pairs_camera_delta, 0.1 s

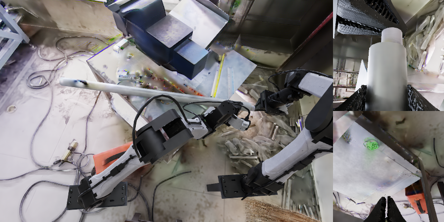R 408 -8 786, -32 32 89, -11 92 -37, 5. L 322 -18 766, 79 -34 52, -9 76 64, 39. Camera 699, 3 -42 -90

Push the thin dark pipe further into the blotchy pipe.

R: position x=-19 y=-5 z=-10 rotation rx=+1.5 ry=-2.3 rz=+2.1 grip=+1 | L: position x=+0 y=+0 z=+0 grip=-39
